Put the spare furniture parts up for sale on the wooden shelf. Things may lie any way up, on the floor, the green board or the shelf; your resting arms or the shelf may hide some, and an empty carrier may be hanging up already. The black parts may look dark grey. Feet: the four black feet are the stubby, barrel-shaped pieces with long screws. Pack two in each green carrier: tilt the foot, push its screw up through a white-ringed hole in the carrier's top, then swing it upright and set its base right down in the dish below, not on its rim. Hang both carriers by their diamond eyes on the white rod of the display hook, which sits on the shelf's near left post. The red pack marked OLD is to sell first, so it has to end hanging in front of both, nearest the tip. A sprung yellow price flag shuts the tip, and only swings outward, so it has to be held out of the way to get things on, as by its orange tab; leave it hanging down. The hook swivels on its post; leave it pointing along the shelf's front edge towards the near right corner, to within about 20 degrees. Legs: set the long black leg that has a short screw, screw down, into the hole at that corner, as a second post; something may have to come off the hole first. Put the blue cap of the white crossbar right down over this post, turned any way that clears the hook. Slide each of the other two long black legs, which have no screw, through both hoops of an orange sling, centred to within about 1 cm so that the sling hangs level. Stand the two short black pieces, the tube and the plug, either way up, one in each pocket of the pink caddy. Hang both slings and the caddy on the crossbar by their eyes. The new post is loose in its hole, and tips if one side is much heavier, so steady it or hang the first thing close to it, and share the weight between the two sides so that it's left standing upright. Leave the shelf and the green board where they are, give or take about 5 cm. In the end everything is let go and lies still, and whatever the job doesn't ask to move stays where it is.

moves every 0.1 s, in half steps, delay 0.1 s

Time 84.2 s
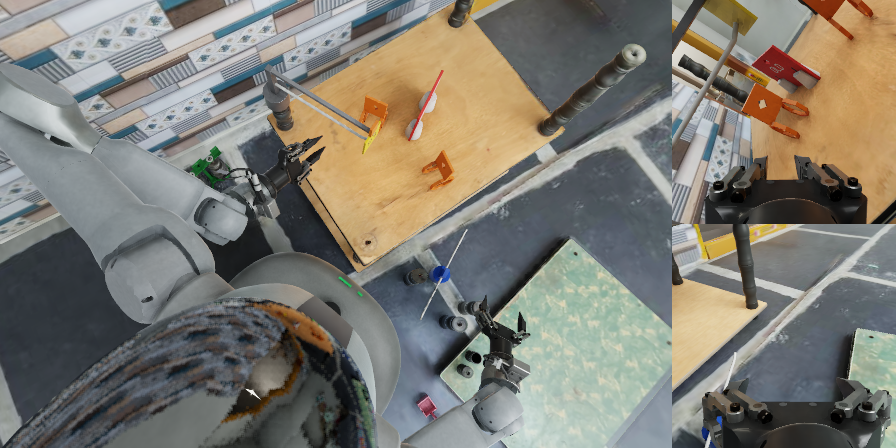C578 R613756252536557574589502454097e507707152 L492704347567529568516584449029e382623324

L381514502523528546500
L373508506526532543500
L369512504526534543505e556434494
L368516503528534542505e524458488
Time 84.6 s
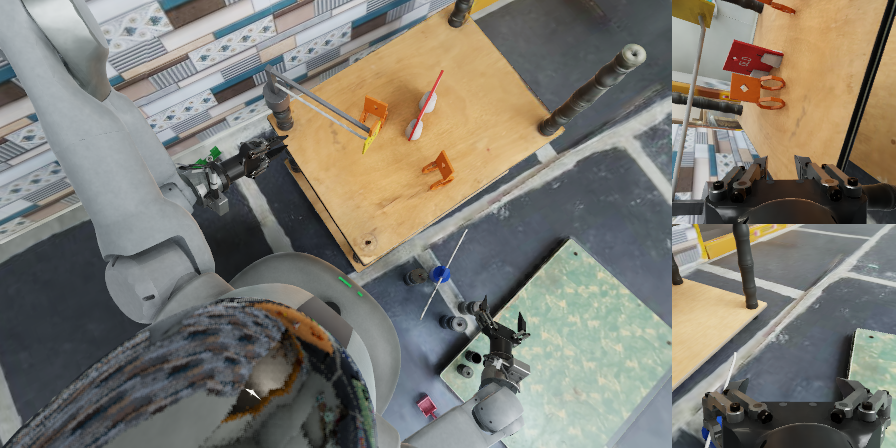C578 R613756252536557574589502454097e507707152 L473704346572536560485592463029e409593335

L368520503527536540505
L369522501527538540500
L370532499524540540500e489500496
L371540494521540540500e470504489
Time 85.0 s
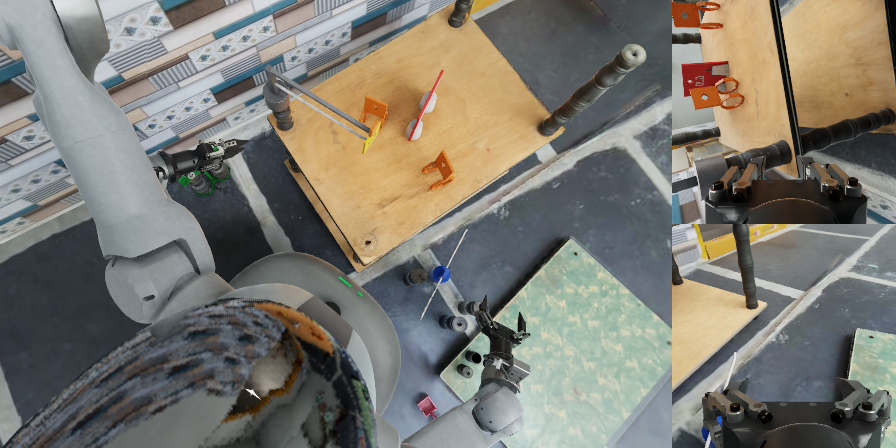C578 R613756252536557574589502454097e507707152 L445708344575548545450586492034e414589335

L369550501522538541500
L371560500519538544500
L372570499515538545500e474524501
L374574500512538545500e468522496
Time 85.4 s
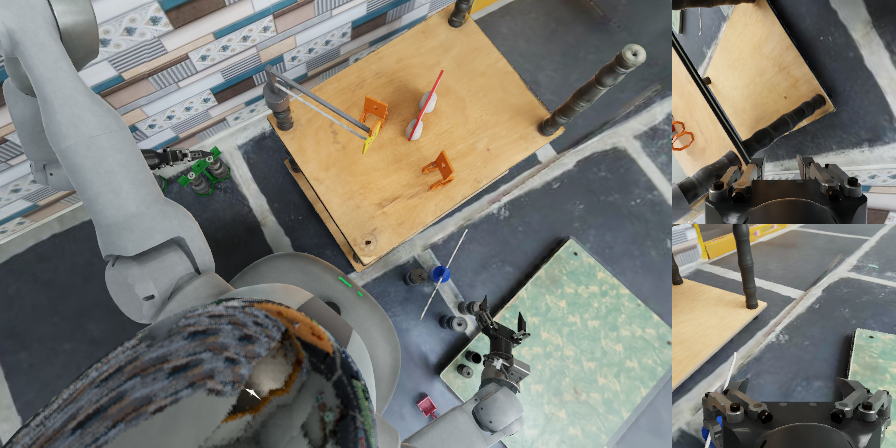C578 R613756252536557574589502454097e507707152 L419719342569565532428567521035e410593335

L379578509514536544500
L383584508512534545500
L396594508511534543500
L403600510509534545500e485546510
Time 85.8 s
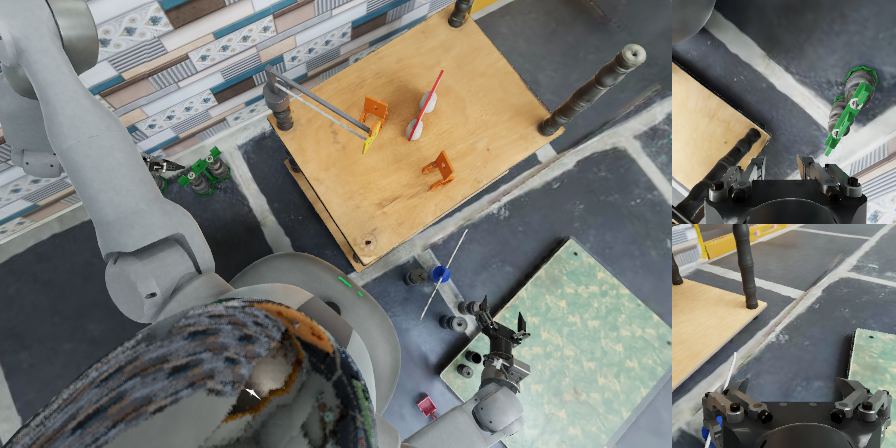C578 R613756252536557574589502454097e507707152 L397734342555581523420542542035e406598336

L420602514508530543500e484542506
L435600519511528541500
L465586517509524532500
L485572513505518525500
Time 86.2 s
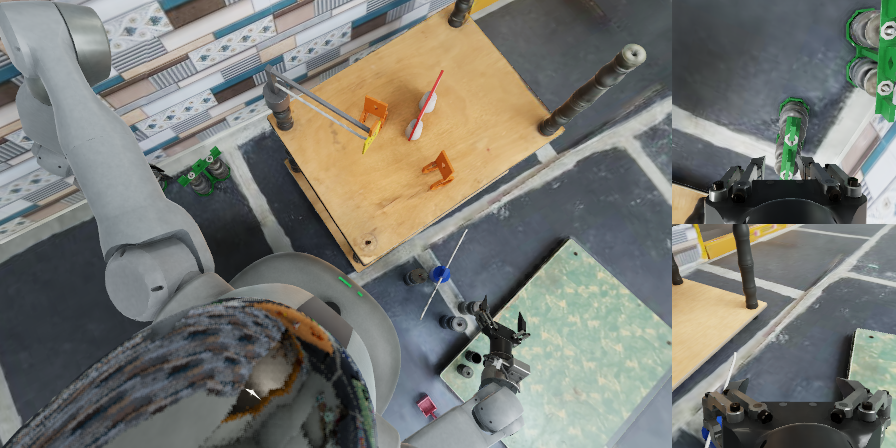C578 R613756252536557574589502454097e507707152 L378758343528594518424510564035e404609338

L496548511503512516505e477506491
L502530509503506510500e466494482
L501514510
L505504503
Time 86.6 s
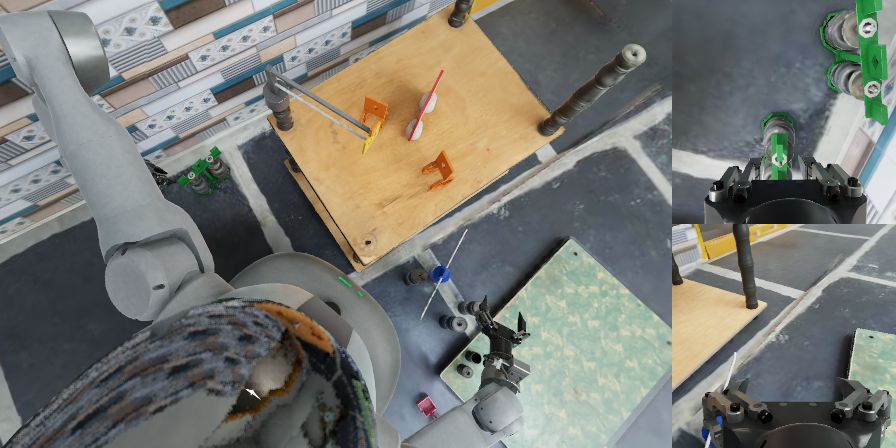C578 R613756252536557574589502454097e507707152 L376767345518597518428500570038e401612338

hold
hold
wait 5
L505522506
L509542508
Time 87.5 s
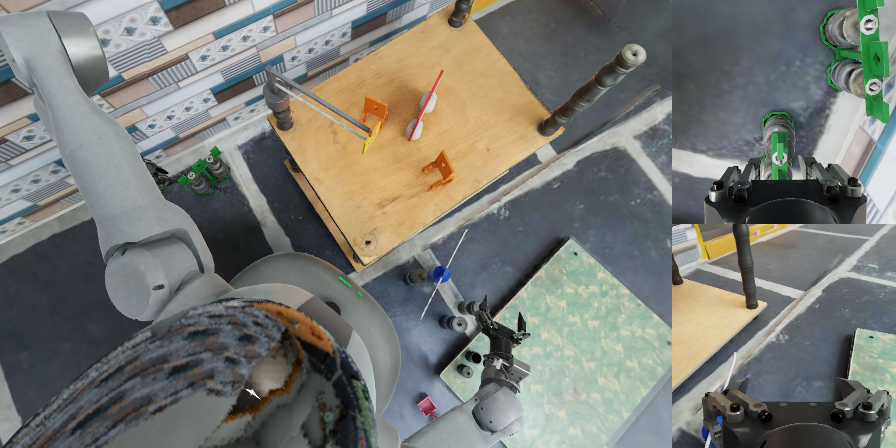C578 R613756252536557574589502454097e507707152 L377768345518597518428500570039e400612337

L508542512500502500500
L505532512e461516479
L501516510e469504482
L502514509
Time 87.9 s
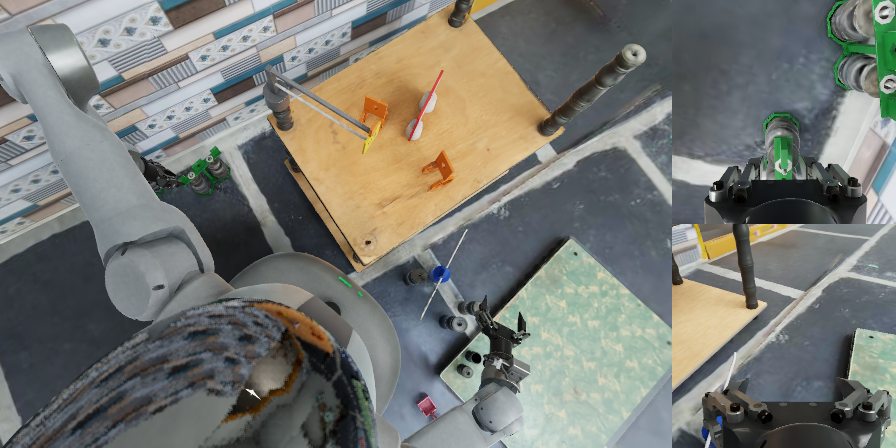C578 R613756252536557574589502454097e507707152 L379775346519597518429501571039e394616334

L498516507
L501516507
L498514507
L498514504
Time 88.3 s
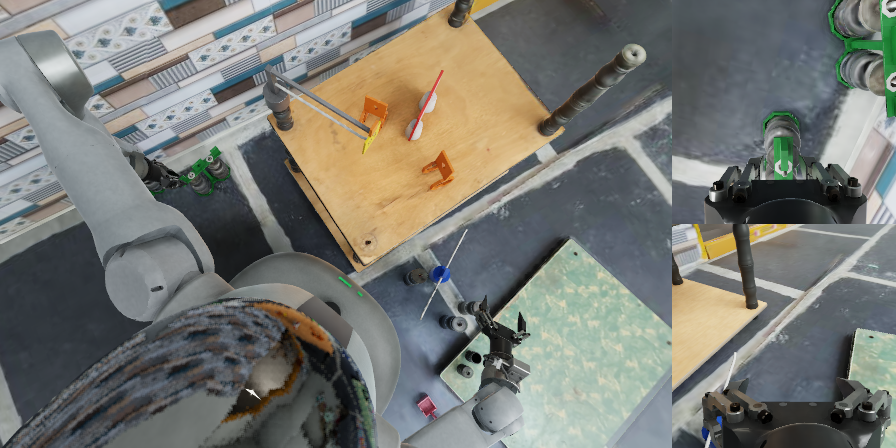C578 R613756252536557574589502454097e507707152 L380779347519597518429501571039e390618332

L498514504
L500514506
L498508504
L497502503500500500460
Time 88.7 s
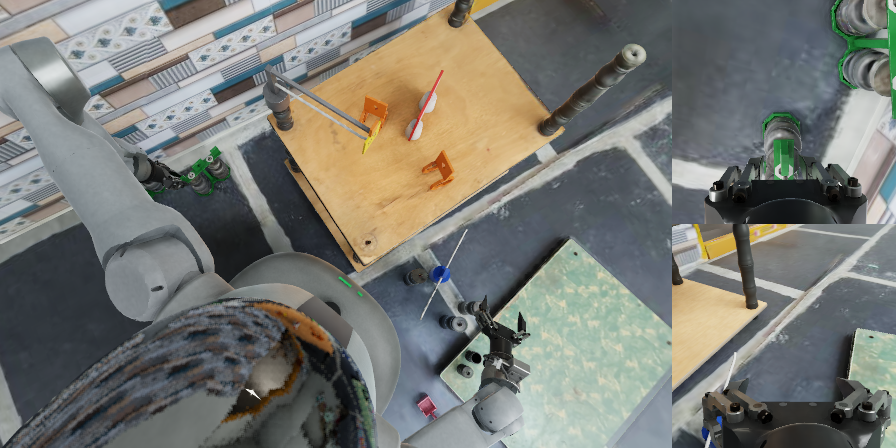C578 R613756252536557574589502454097e507707152 L381781348519597518429501571039e388620331

L496500501500500500460e492500494
L496502501500500500472e492500494
L494502500500500500492
L496500498500500500492
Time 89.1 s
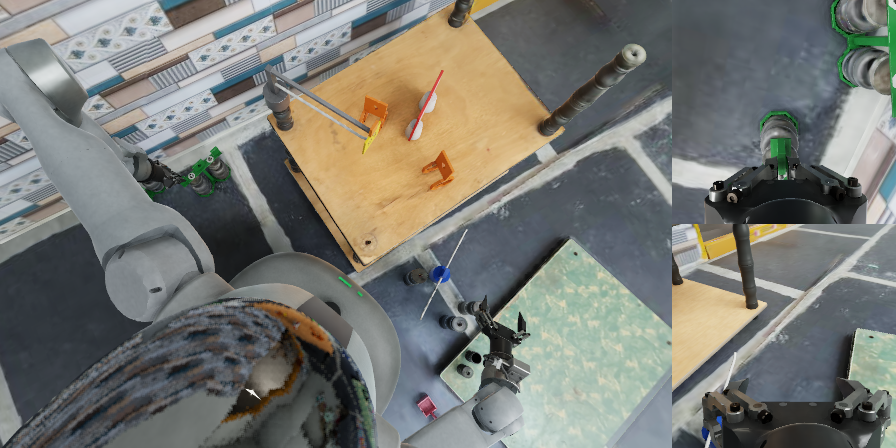C578 R613756252536557574589502454097e507707152 L381781348519596518429501571008e387620330

L496500498498498501492
hold
hold
hold
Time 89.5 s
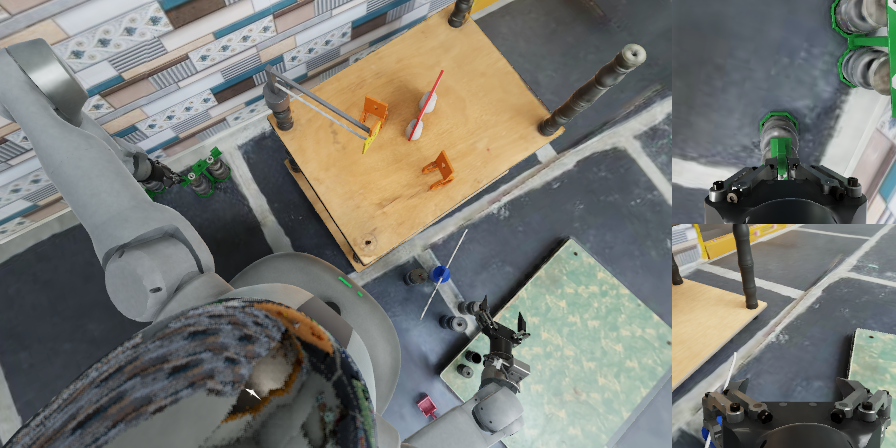C578 R613756252536557574589502454097e507707152 L381781348519596518429501571008e387620330

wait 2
L497492500
L497484500
L504456502502492499492
L510434502502482499492
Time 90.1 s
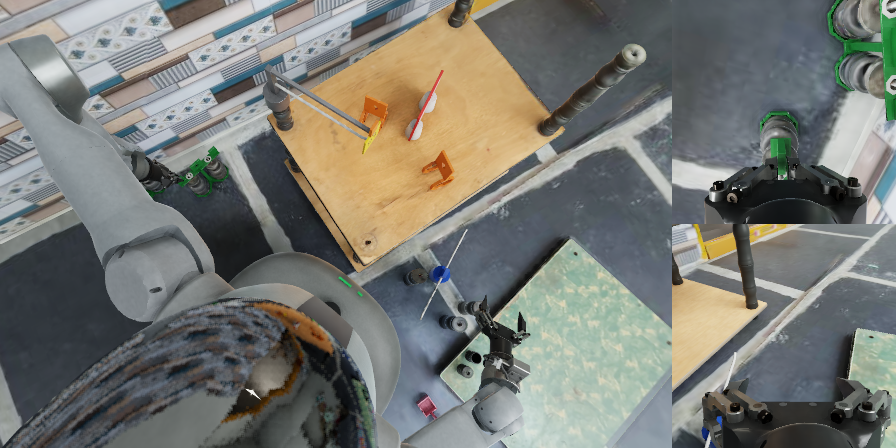C578 R613756252536557574589502454097e507707152 L379779348518597518427500569008e390617331

L520412504499474498492
L530400504499464498492
L543398510500462497492e560398496
L555402508499462496492e552396481
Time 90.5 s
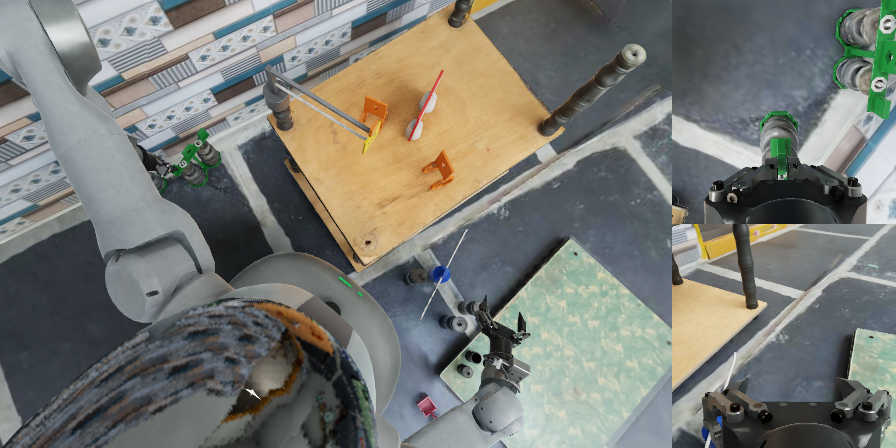C578 R613756252536557574589502454097e507707152 L383760351513597522414500550008e404602336

L564406516499464496492
L569410522500466497492
L577416529500470497492
L576420530500472497492
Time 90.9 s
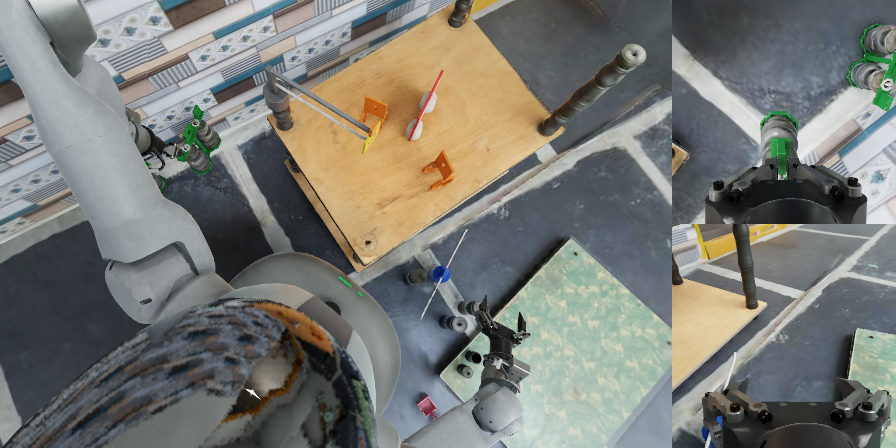C578 R613756252536557574589502454097e507707152 L395741355508597524403502525008e415582330

L581422539503476495492
L582424540505480496492
L582426543503484497492
L582426546503486497492
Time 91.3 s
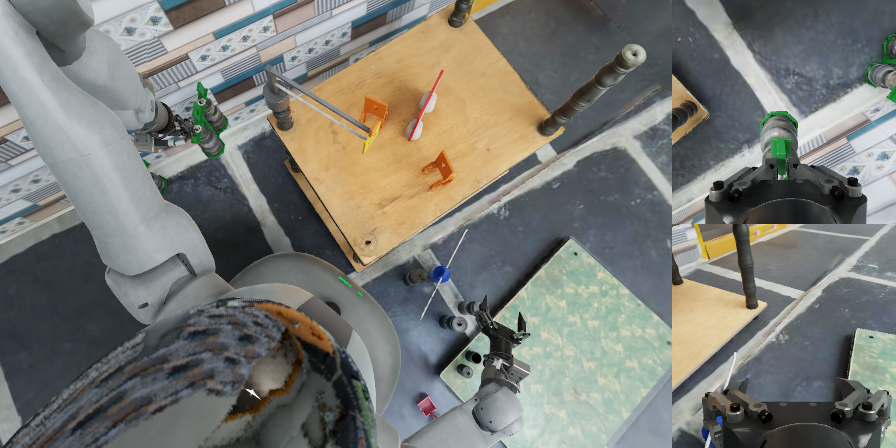C578 R613756252536557574589502454097e507707152 L410726362505596526400504506008e424566321

L578424551505490496492
L580424553506492498492
L577424555506494498492
L578424557507498496492
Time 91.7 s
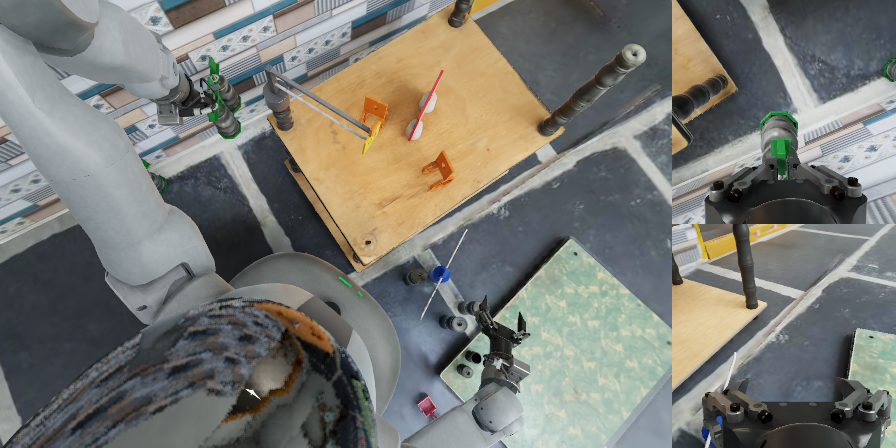C578 R613756252536557574589502454097e507707152 L426711370505596527400506497008e433557311

L575424560507500496492
L576422558507500496492
L576420561509502498492
L576422558509504498492e504484470
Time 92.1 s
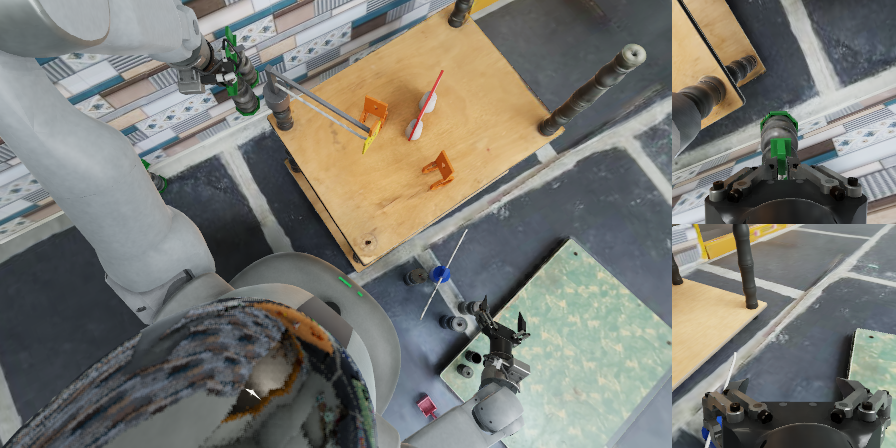C578 R613756252536557574589502454097e507707152 L441696380507595529400508495008e438551303

L578422557507504496492e493486474
L581418554509504495492
L581416552510504497492
L583416547507506496492e490494485
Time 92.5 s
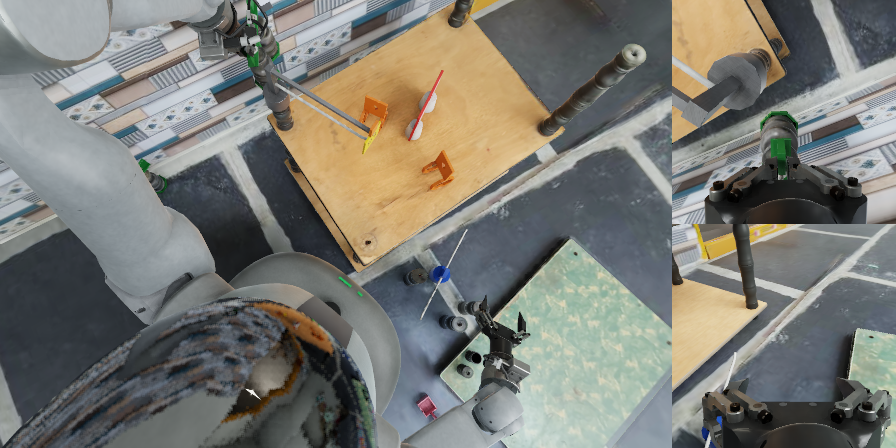C578 R613756252536557574589502454097e507707152 L456682389509594532401511497008e440549298

L583418542507506496492e475496492
L589416539508506493492
L591416530506506495492
L587416525507506496492e489498496
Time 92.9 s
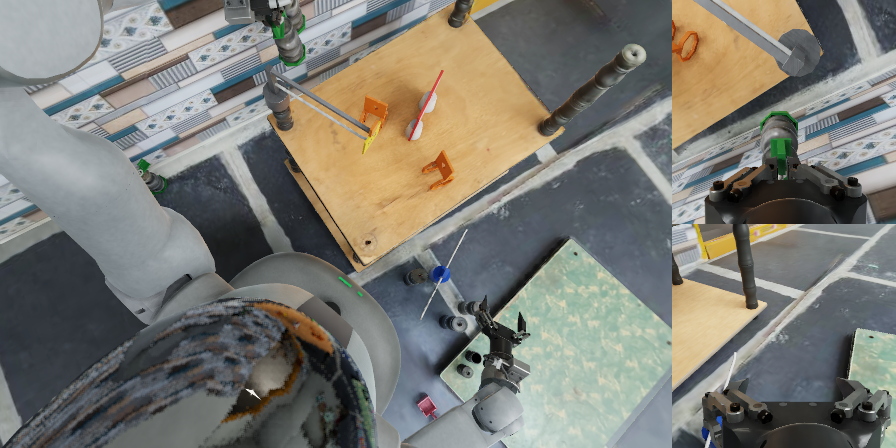C578 R613756252536557574589502454097e507707152 L473667394513593534401513501008e439548296

L553448518506504498492e474502504
L523476509
L501494504
L501494504
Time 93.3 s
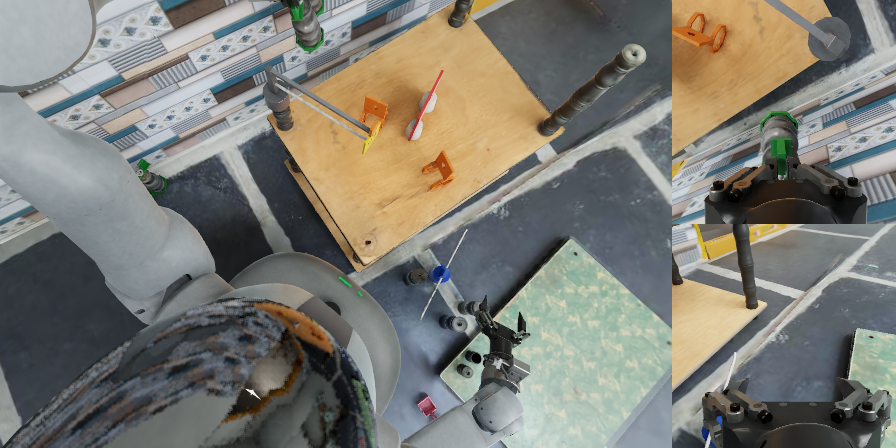C578 R613756252536557574589502454097e507707152 L482659396515592535401514504008e439547295

L501494504
L501496504
L501494504
L502494506
L501494507
L500494506
L500494506
L502494506
L502494506
L537466503502502499492
L572436498503504497492
L595416495505506496492e495498494
L590420486503506497492e480500501
L592424472500506494492
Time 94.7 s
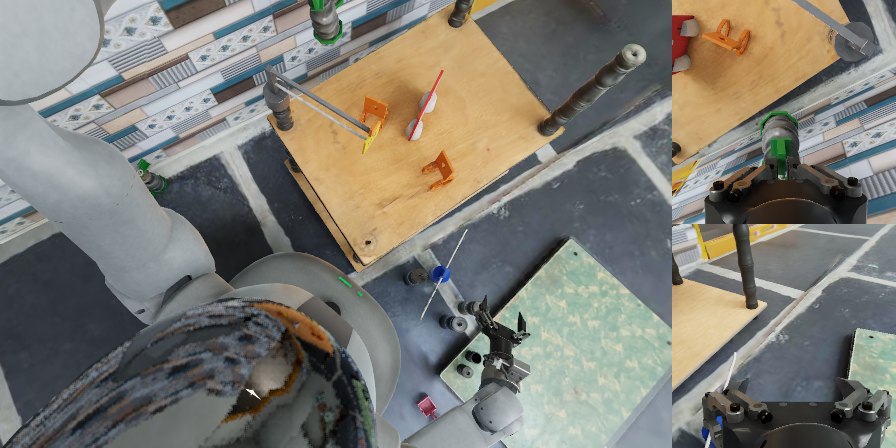C578 R613756252536557574589502454097e507707152 L495648393516593534401515506008e441547294

L591424464502508496492
L581428457502508499492e496498493
L576430448498508501492e485502505
L578434438497510500492
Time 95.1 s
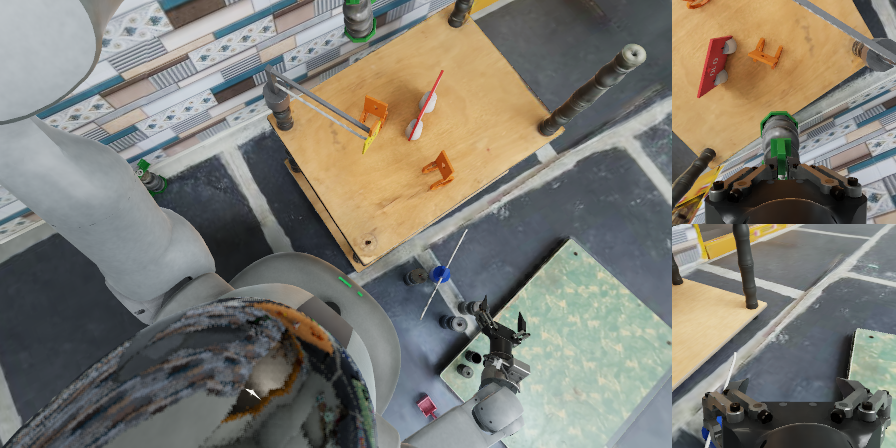C578 R613756252536557574589502454097e507707152 L511635384518593531402515510008e442546291

L577436434498512501492
L567446424498512504492e503500500
L563448423497512505492e490504513
L564456411493514504492
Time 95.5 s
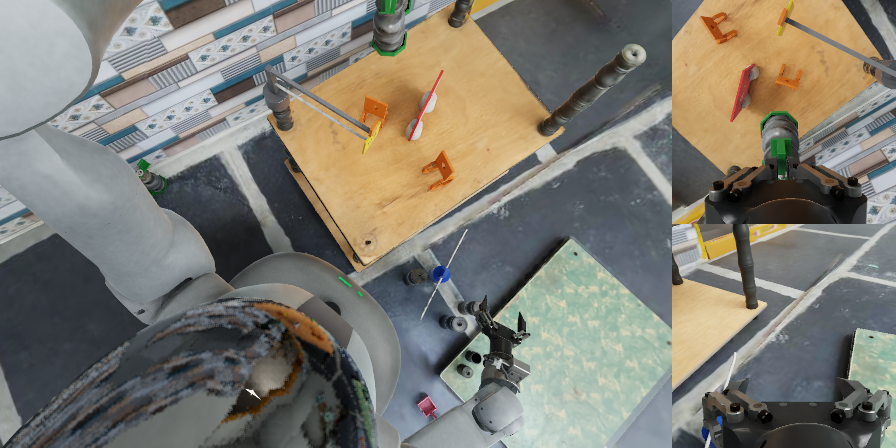C578 R613756252536557574589502454097e507707152 L524625368517595526402512518008e444545290

L562462410494514505492
L550476405495514507492e503504510
L544486404495516507492e492508525
L534508402491518505492
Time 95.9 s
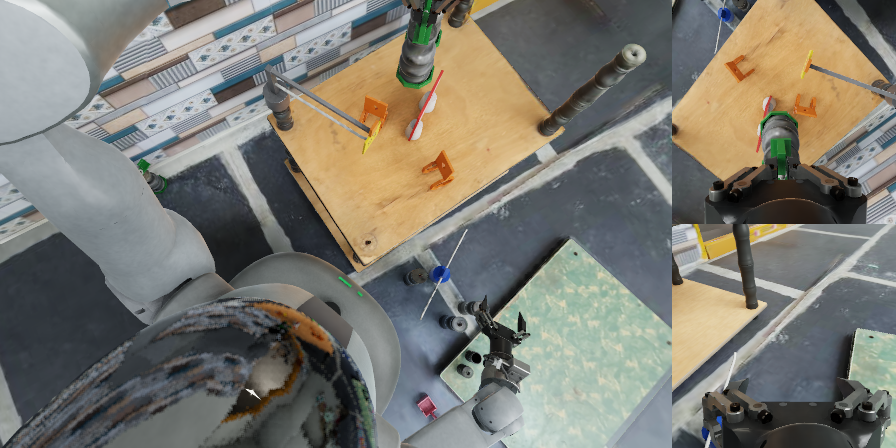C578 R613756252536557574589502454097e507707152 L535619349514597520404508527008e445546290

L526524407494516505492
L506548418498512507492e487506519
L499562425498512507492e479512534
L487584432497514505492
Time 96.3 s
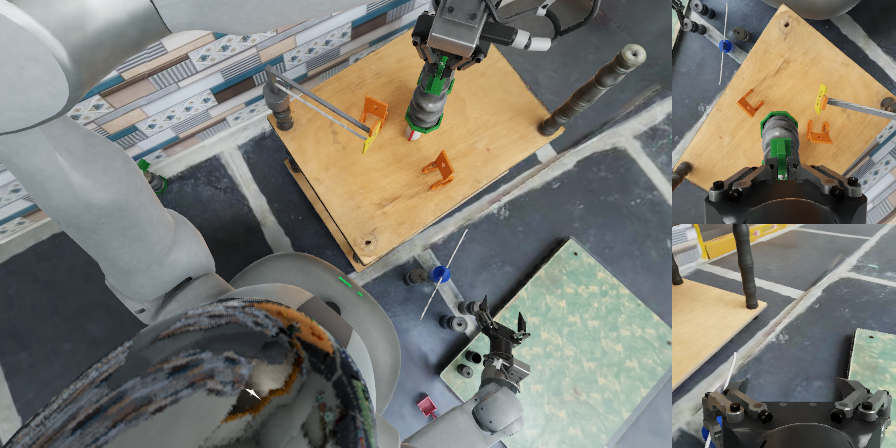C578 R613756252536557574589502454097e507707152 L539626331512598515407505537008e444547293

L480594443498512504492
L469600455500508503492e475516535
L466602463503508503492e475522548
L463606466500508503492
